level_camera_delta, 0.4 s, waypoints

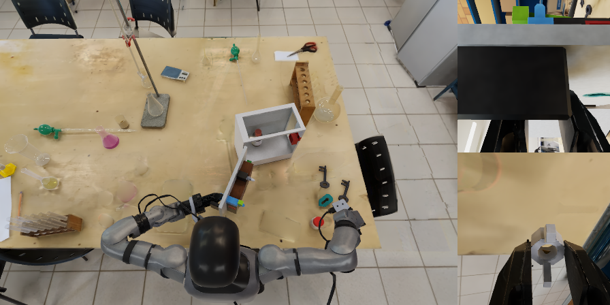R 457 953 150, 38 92 1, 88 -37 31, 26. L -38 815 232, 95 0 32, 0 100 0, 22. Camera 1024, -1 90 44, 100 1 0

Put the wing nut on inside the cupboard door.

R549464524491469457489 L499500500500501500488
